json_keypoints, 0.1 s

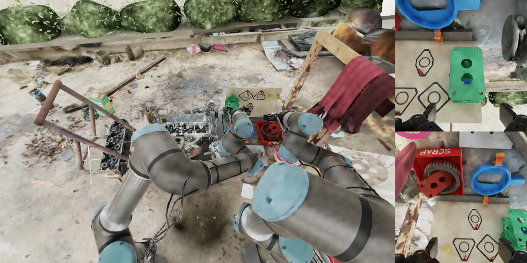R 558 -420 270, 76 -6 -64, 8 100 0, 84. L 680 -244 242, 89 -15 -42, 16 99 -1, 86. Camera -43 26 924, 63 -4 -77, -8 -100 -2
{"right": {"points": [466.2, -412.2, 347.2, 553.3, -471.9, 270.0, 562.0, -368.0, 269.9]}, "left": {"points": [572.5, -226.0, 292.8, 688.3, -191.3, 241.8, 671.2, -296.3, 242.4]}}

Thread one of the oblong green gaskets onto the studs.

{"right": {"points": [466.0, -412.1, 346.8, 553.2, -471.6, 269.7, 562.0, -368.2, 269.6]}, "left": {"points": [585.2, -226.8, 272.8, 701.0, -191.3, 221.5, 683.8, -297.5, 222.1]}}
